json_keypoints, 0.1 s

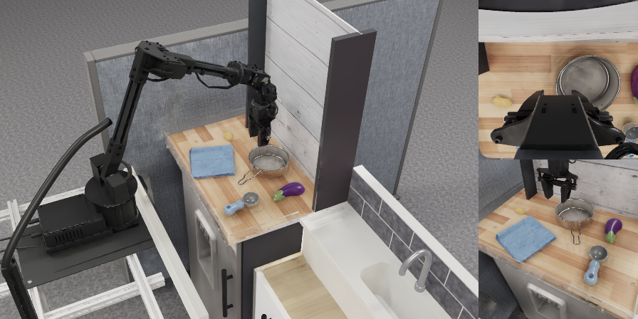R 367 72 61, 0 0 -100, 2 -100 0, 39. Camera -105 -869 858, 32 70 -64, 91 -41 0
{"arm": {"points": [367.1, 71.6, 181.3, 366.0, 101.3, 61.4, 367.1, 42.7, 61.2]}}

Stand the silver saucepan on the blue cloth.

{"arm": {"points": [366.1, 71.0, 164.9, 366.3, 100.8, 45.2, 367.5, 43.1, 44.7]}}
